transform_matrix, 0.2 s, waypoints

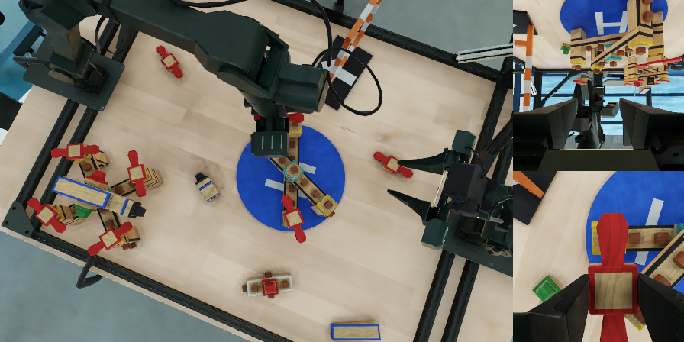R -41 -12 146, -9 25 -96, 94 35 1, 31. L 1 223 198, 0 -88 -48, 100 0 0, 49. Camera 158 31 766, -14 -7 -99, -38 93 -1
right matrix: -0.335 0.938 -0.086 -0.041 0.904 0.346 0.250 -0.012 0.264 0.006 -0.965 0.146; gripper: 0.031
left matrix: 0.003 1.000 0.003 0.001 0.479 0.001 -0.878 0.223 -0.878 0.004 -0.479 0.198; gripper: 0.049

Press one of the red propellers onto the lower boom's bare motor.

right matrix: -0.339 0.937 -0.087 -0.042 0.903 0.350 0.249 -0.005 0.264 0.005 -0.965 0.138; gripper: 0.020
left matrix: 0.003 1.000 0.002 0.001 0.480 0.000 -0.877 0.223 -0.877 0.003 -0.480 0.198
